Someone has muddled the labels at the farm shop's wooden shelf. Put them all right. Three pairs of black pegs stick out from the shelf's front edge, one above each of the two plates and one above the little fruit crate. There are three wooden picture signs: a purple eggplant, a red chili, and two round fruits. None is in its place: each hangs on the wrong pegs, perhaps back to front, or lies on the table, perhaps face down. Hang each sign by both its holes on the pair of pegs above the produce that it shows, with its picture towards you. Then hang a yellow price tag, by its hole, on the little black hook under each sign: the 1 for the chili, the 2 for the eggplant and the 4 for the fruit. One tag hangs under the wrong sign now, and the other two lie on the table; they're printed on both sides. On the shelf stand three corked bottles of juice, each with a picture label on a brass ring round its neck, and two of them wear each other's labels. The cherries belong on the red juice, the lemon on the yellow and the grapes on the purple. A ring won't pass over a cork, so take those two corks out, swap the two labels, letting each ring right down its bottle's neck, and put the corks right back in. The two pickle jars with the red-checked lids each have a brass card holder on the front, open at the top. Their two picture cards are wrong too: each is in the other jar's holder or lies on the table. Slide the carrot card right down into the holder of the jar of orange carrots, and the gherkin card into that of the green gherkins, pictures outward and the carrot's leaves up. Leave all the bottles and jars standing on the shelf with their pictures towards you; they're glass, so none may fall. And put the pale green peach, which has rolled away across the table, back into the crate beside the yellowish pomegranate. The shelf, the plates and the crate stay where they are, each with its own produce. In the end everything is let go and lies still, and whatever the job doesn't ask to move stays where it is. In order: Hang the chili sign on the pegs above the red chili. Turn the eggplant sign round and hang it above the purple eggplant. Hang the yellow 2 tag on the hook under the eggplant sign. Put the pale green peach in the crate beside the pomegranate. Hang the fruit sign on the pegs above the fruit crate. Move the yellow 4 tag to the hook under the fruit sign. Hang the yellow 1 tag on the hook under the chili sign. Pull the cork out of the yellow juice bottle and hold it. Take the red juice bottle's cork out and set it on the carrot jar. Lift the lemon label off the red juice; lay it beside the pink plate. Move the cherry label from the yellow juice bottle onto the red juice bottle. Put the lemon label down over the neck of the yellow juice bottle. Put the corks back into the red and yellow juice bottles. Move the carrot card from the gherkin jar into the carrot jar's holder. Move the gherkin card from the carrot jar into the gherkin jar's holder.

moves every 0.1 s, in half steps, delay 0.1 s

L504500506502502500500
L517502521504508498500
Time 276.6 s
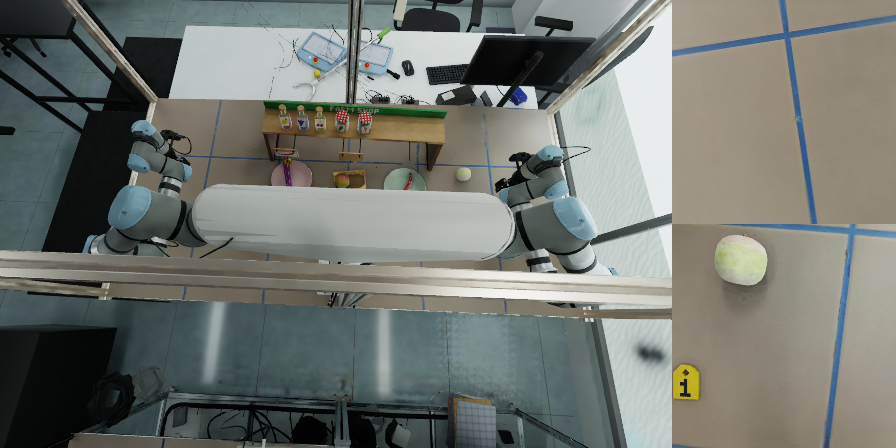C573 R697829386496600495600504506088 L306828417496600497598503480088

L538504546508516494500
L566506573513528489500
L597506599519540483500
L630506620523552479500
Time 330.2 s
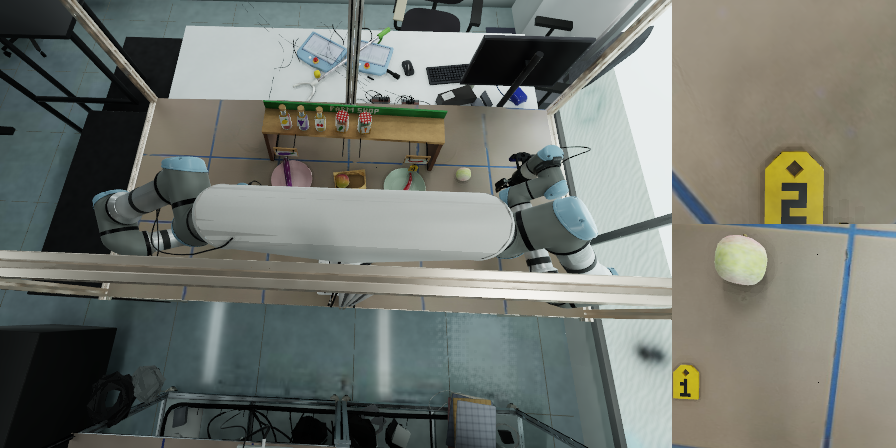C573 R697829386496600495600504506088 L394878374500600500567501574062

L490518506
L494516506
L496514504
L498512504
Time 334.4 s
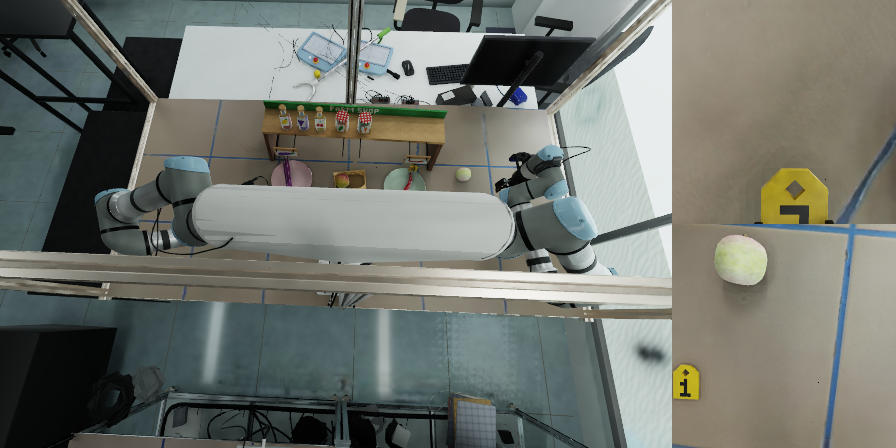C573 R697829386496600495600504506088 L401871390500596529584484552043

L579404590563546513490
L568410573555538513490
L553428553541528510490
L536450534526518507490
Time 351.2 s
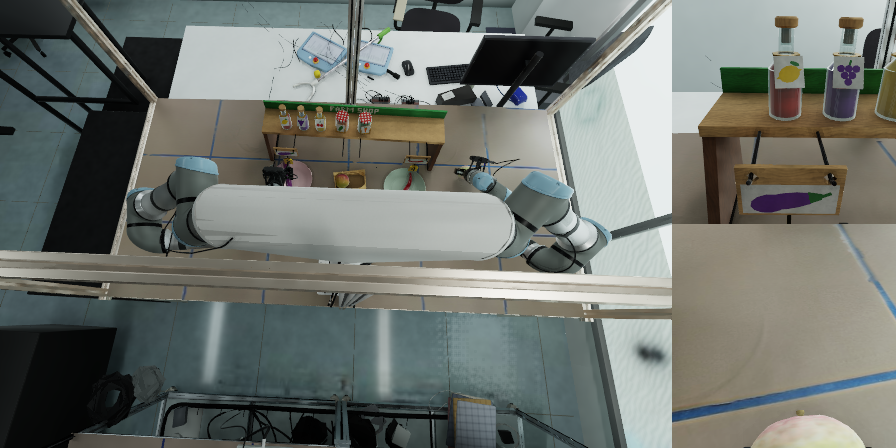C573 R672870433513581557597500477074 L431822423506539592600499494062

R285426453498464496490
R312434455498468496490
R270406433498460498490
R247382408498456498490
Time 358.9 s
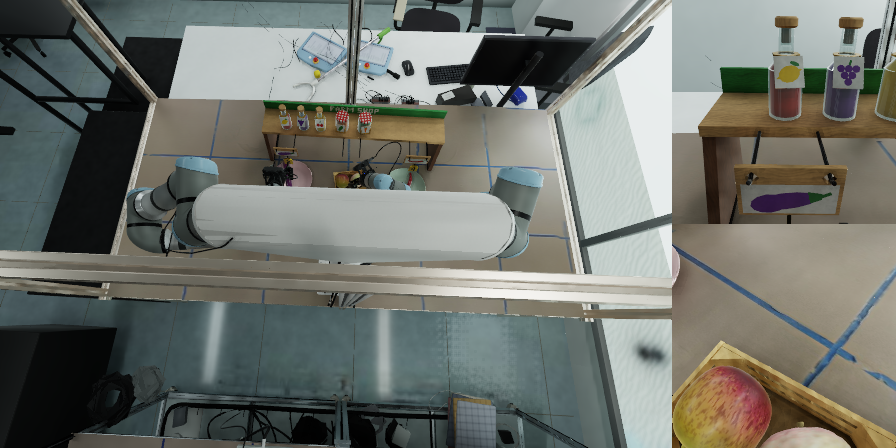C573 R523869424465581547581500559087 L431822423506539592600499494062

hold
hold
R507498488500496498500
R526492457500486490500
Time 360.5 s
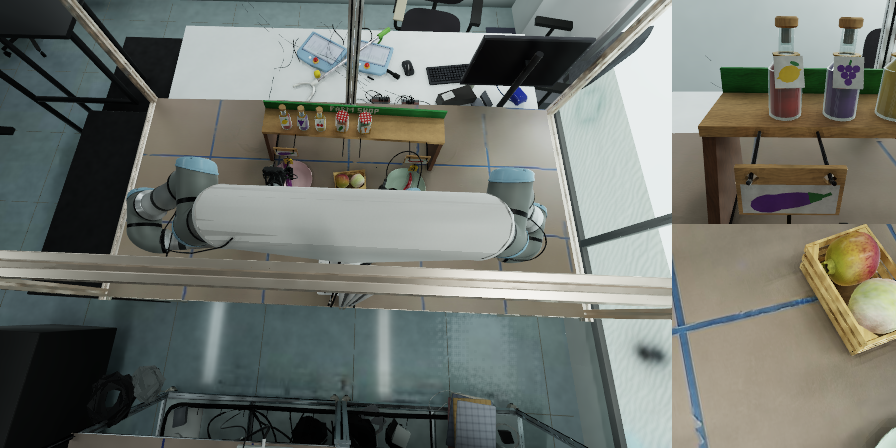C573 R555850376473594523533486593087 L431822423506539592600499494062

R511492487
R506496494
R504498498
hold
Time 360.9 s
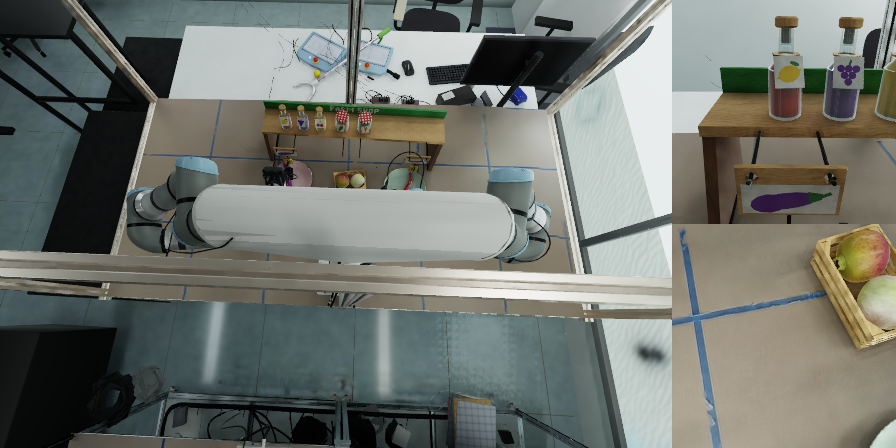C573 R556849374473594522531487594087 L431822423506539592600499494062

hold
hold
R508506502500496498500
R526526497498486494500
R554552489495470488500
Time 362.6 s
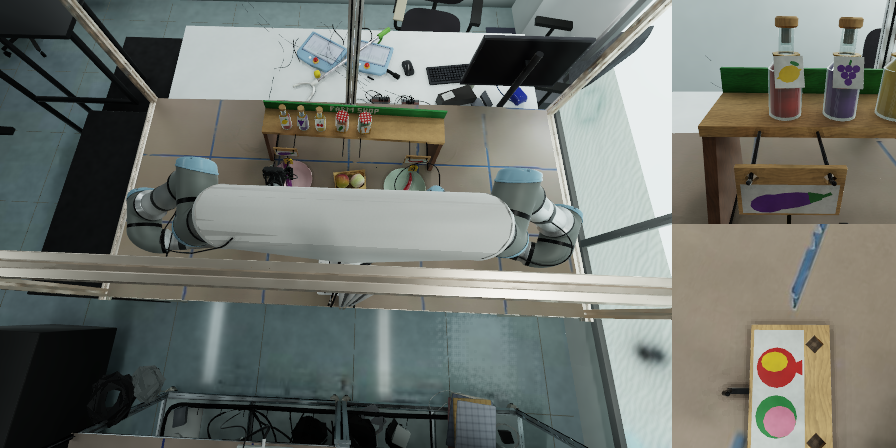C573 R590873364483598494470500595087 L431822423506539592600499494062

R504504500
hold
hold
hold
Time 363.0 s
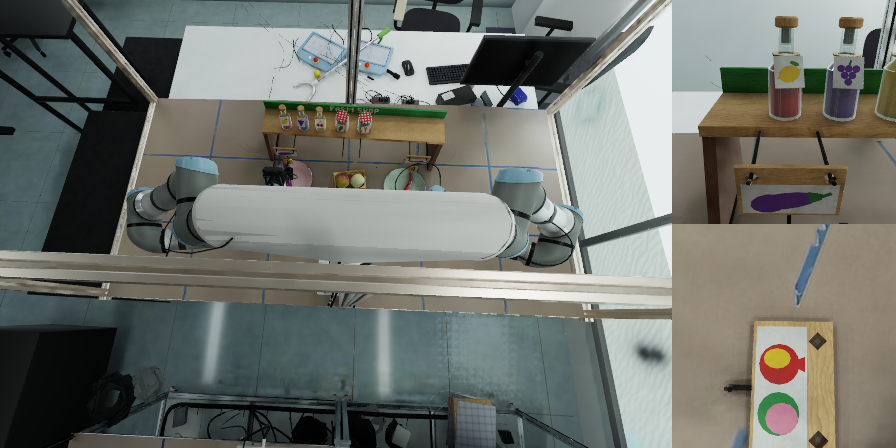C573 R591874364483598494469500595087 L431822423506539592600499494062

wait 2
R496502494
R491506486
R489510481502502498500
R487512475
R483518479
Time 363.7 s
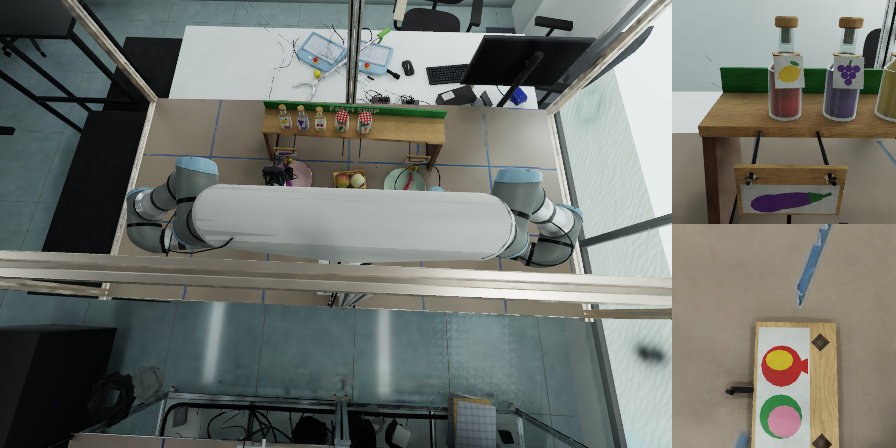C573 R590875363484598494470500595087 L431822423506539592600499494062

R481520483
R479524487
R480528491
R480530491
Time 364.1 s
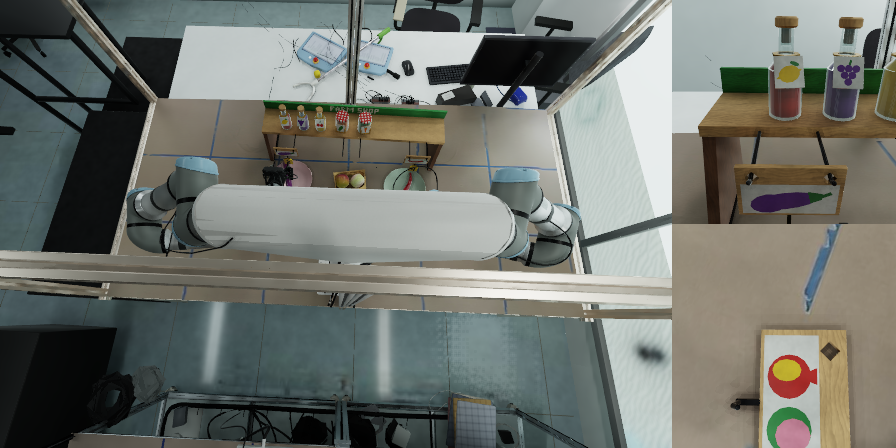C573 R589877361484599495470500595087 L431822423506539592600499494062

R480530493
R484524495
R486520495
R490516497
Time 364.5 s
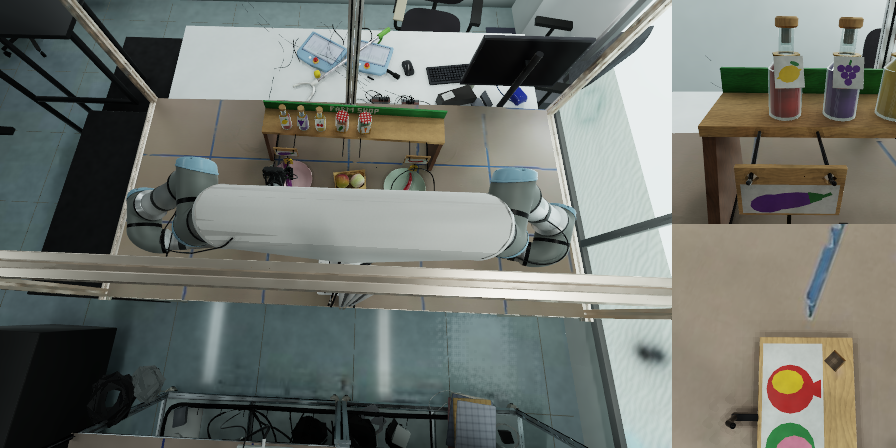C573 R587881360484599495470500595087 L431822423506539592600499494062

R490514497
R492512496
R492512496
R492512498
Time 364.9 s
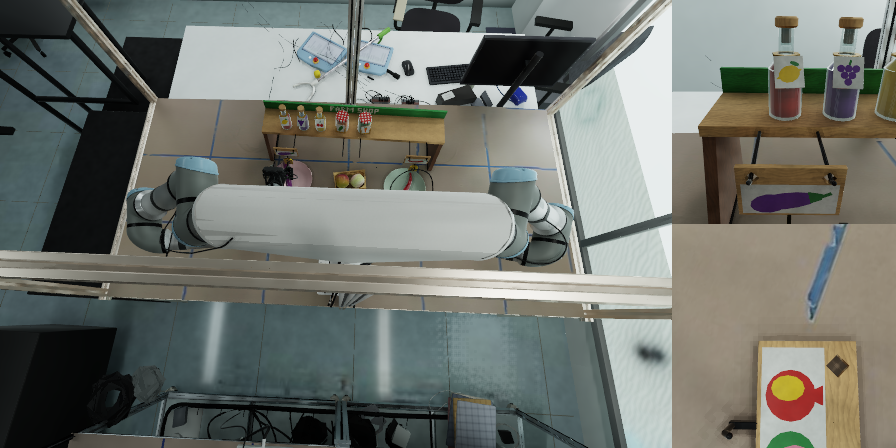C573 R586882360484599495470500595087 L431822423506539592600499494062

R494508498
R494506498
R496504498500500500474
R496502498500500500474
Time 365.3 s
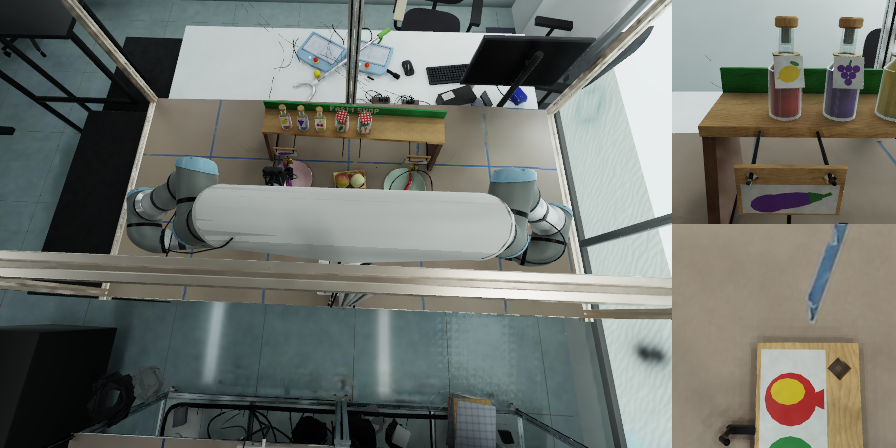C573 R586883360484599495470500595087 L431822423506539592600499494062

R496500498500500500474
hold
R498500500500500500481
R498500500500500500490
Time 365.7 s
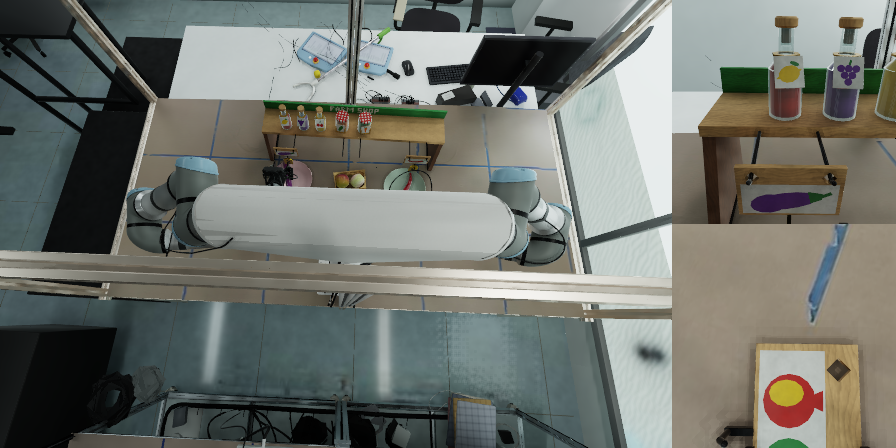C573 R585884360484599495470500595071 L431822423506539592600499494062

R500500500500500500490
R500500500500500500490
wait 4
R502488500
R502478500
R502466500
R500458500
R500466500
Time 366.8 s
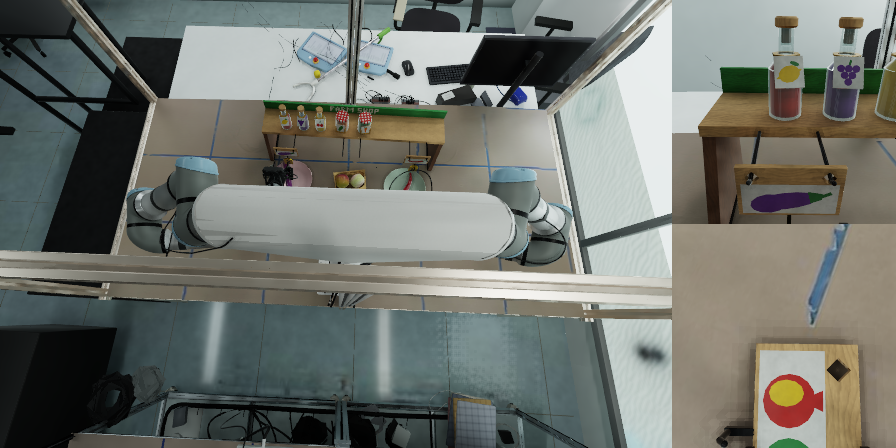C573 R585881359484599495470500595071 L431822423506539592600499494062

R500474500
R500484500
R500490502
R500494502
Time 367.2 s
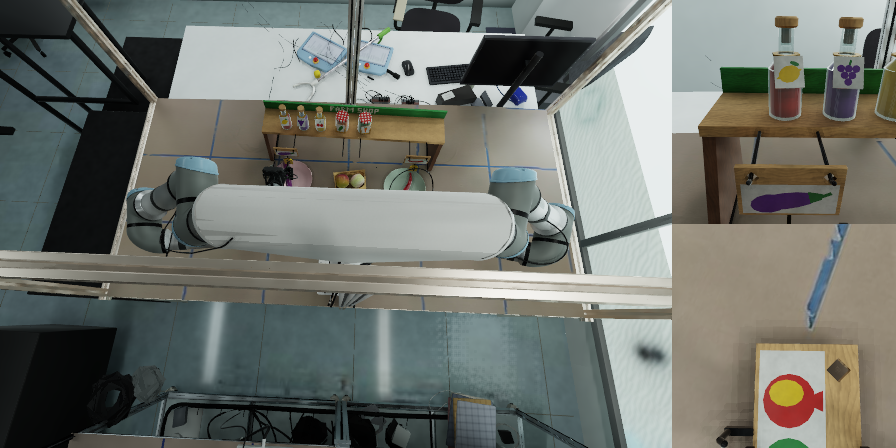C573 R585878359484599495470500595071 L431822423506539592600499494062

R500496502
hold
hold
R492498504504498502490
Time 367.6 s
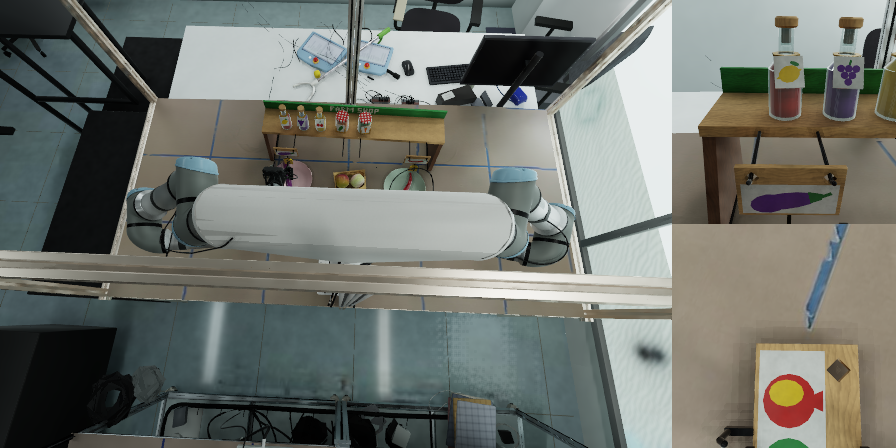C573 R585878360484599495470500595071 L431822423506539592600499494062

R473490511516498501490
R445478525532496502490
R417458532548496506490
R400440539559498509490
R396428539559500511490
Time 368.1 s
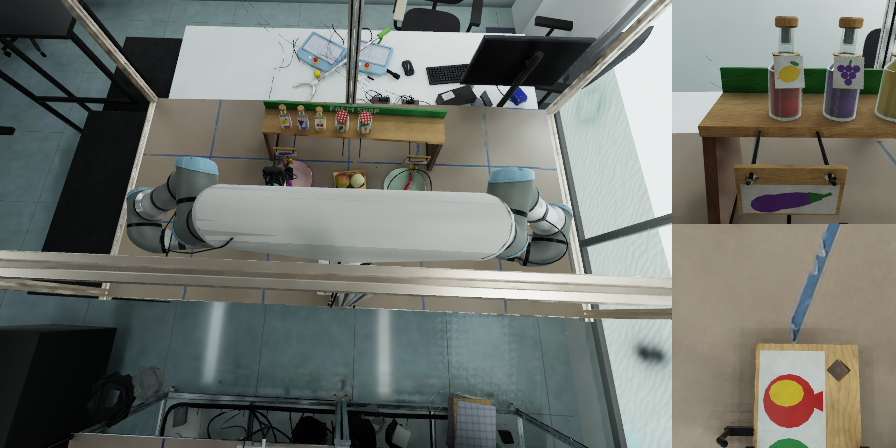C573 R579875363483598509469486594071 L431822423506539592600499494062

R411432530551500512490
R437448521534500508490
R461466512520500505490
R478482505510500503490
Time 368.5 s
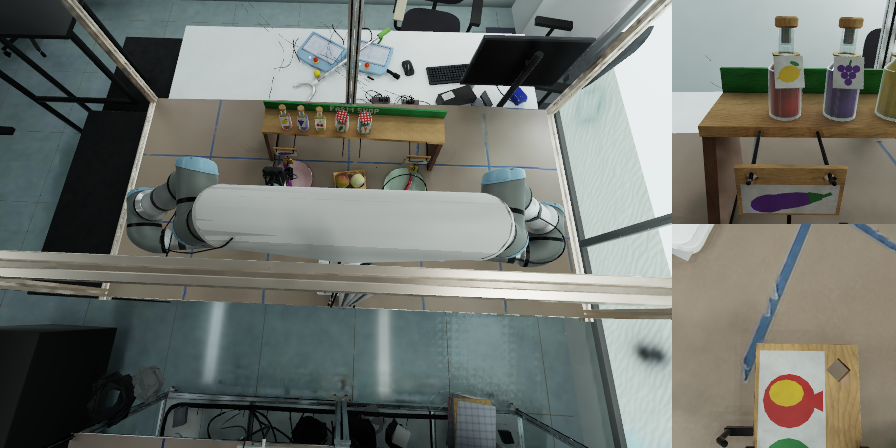C573 R569867367479594528469467589071 L431822423506539592600499494062

R488492501
R492496498
R494498498
R496500498
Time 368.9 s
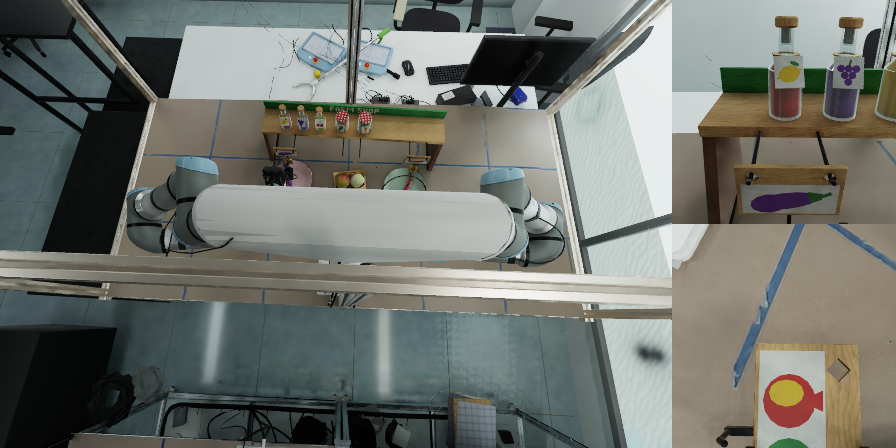C573 R568866367479593529469465589071 L431822423506539592600499494062

hold
hold
hold
R494502508504502500490
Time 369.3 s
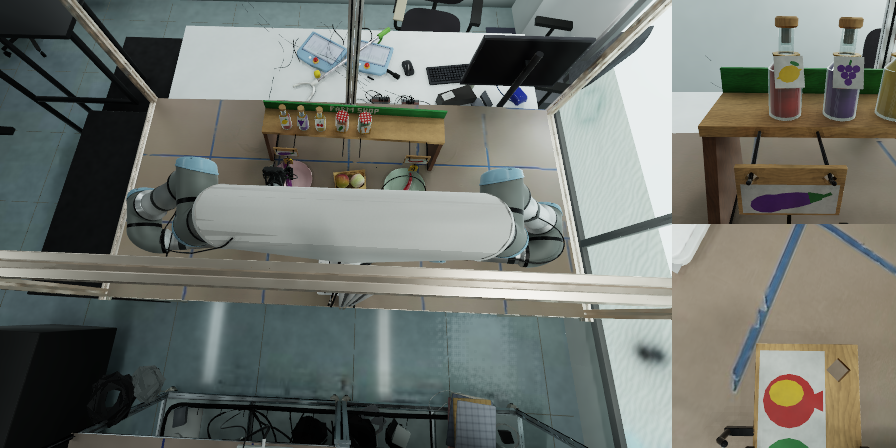C573 R568866367478593530470465589071 L431822423506539592600499494062

R478504531512502501490
R451504567524504505490
R419500608540504508490
R389488646555508513490
R363470679569510515490
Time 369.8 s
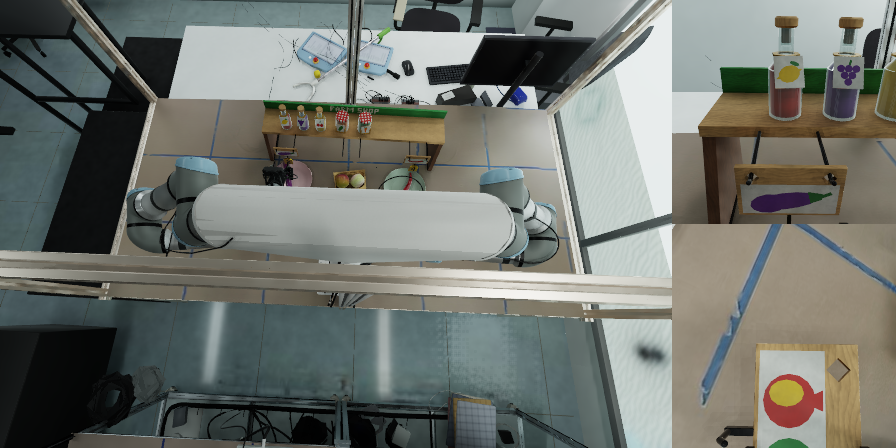C573 R561866375476588540472454584071 L431822423506539592600499494062

R346444700581516518490
R378450658565514513490
R376426662569518515490
R376404658571522515490
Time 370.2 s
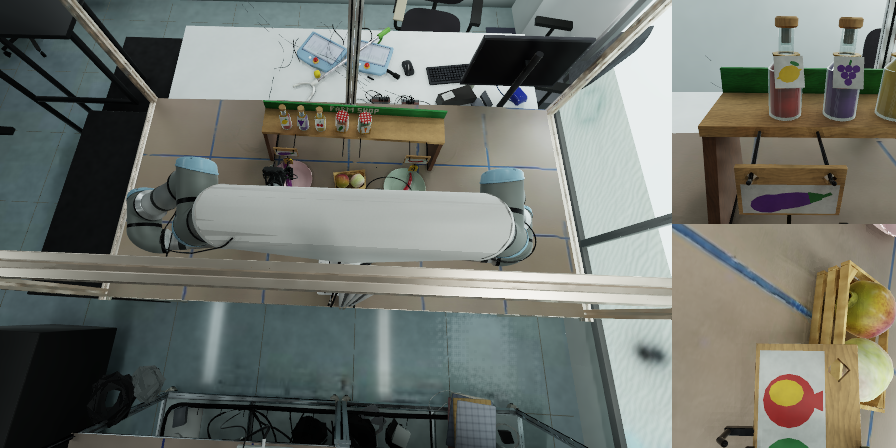C573 R543861397473571566481429568071 L431822423506539592600499494062

R372380663577528514490
R376360658579532514490
R389350640575534514490
R408354617567532513490
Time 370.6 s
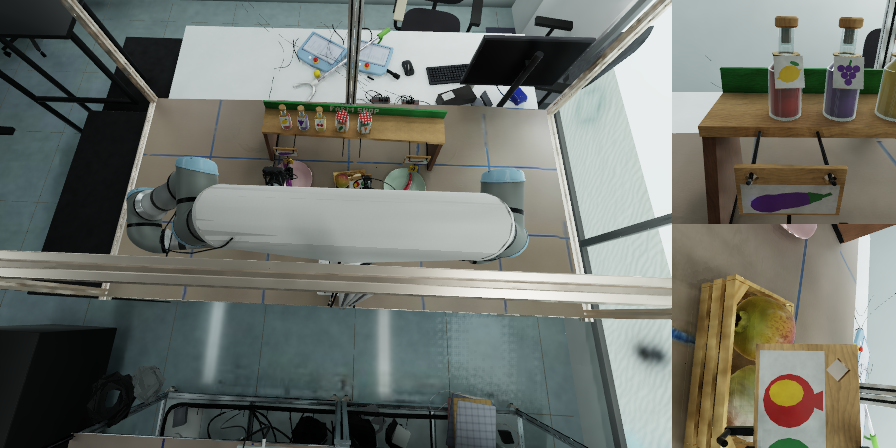C573 R528847416478545587492411544071 L431822423506539592600499494062

R428370590555530511490
R451400563540522508490
R470434540526516505490
R485462523514510501490
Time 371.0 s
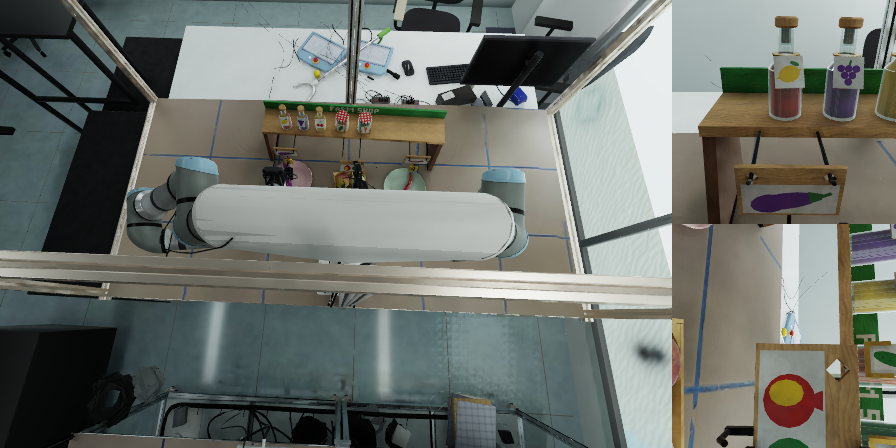C573 R519833425487524596501403524071 L431822423506539592600499494062

R493480512508506500490
R498490508
R500496506
R502500504
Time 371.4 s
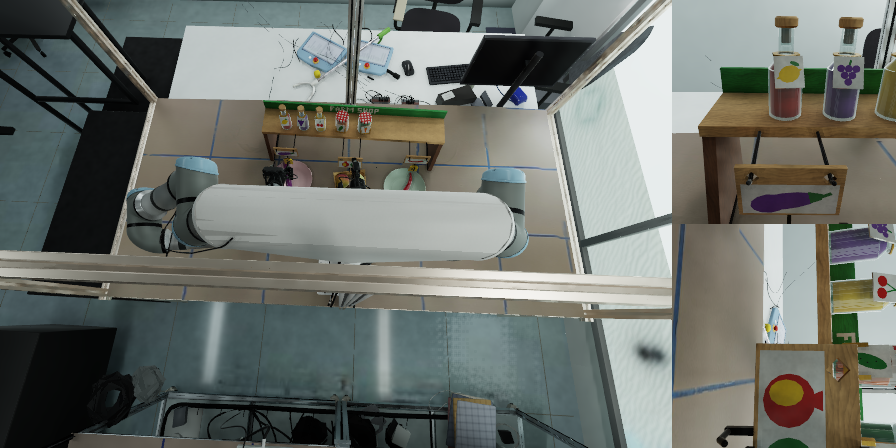C573 R518830427489521597502402521071 L431822423506539592600499494062

R502500504
R502502504
hold
hold
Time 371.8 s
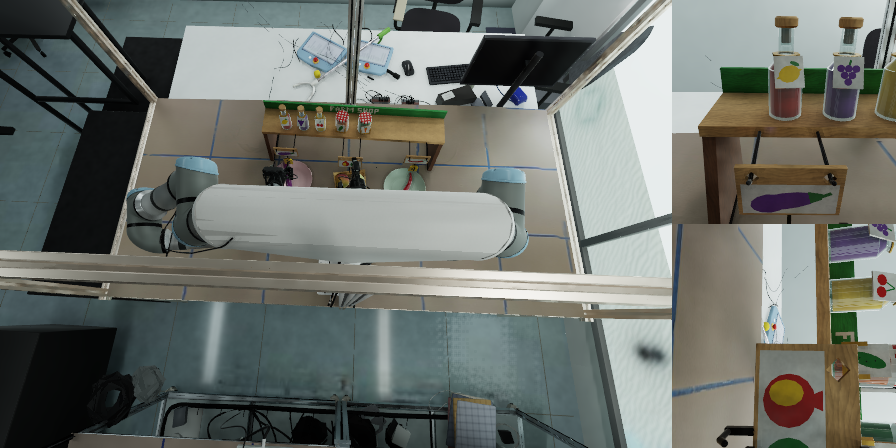C573 R518830427490521597501402521071 L431822423506539592600499494062

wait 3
R500500502
R502502504
R504502508
R507504512500502500490
R507504512
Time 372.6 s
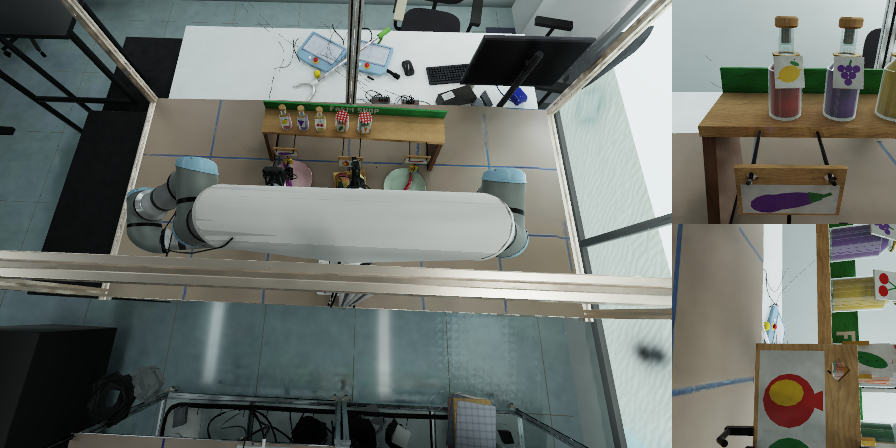C573 R519830428489521597501402521071 L431822423506539592600499494062

R507504512498504498490
R504504510
R502504510
R500500510
